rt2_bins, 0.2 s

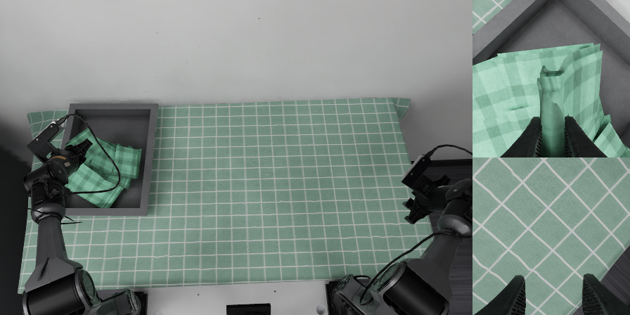R 229 -475 170, 25 -2 -97, 68 -70 19, 36. L 387 419 202, 59 15 -79, 57 -77 27, 12. Camera 13 3 1046, 38 -2 -93, -5 -100 0

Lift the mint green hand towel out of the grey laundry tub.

0 128 128 128 128 128 128 167 124 123 146 145 115 107 255
